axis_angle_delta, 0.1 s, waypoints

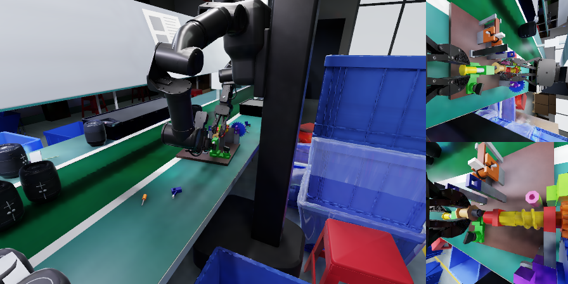R 116 33 121, 4 48 -88, -99 -10 -10, 21. L 93 163 101, 10 -86 -50, -99 -11 0, 24. Camera -341 1039 533, 40 -83 -38, -90 -43 0

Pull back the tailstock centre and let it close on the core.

right position: -0.8 -0.1 -1.0; rotation: 0.20 -0.96 0.20 0.7; gripper: 0.0
left position: 0.0 0.0 0.0; rotation: 0.44 0.02 0.90 0.5; gripper: 0.0
